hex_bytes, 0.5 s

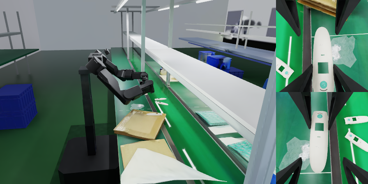R 88 659 1789, -7 77 63, 99 -1 12, 76. L 72 666 1869, 3 75 -67, -100 -1 -6, 39. Camera 810, 0 34 94, 100 0 0

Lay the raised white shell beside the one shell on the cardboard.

8067FA8318008008003A9800800800800800800ABD
